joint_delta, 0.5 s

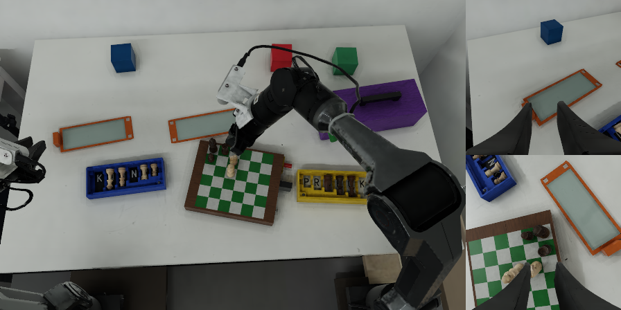R joints 29 110 -85 28 57 -47, 333 -12 116, 3 43 -90, 89 -42 -17, 22. L joints 49 97 -38 95 -58 -45, 328 403 116, 81 -33 -49, -38 -93 0, 23. Camera 0 -1 853, 37 -1 -93, -3 -100 0

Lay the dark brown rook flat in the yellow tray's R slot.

R450526536685505111499 L500500500500500500501
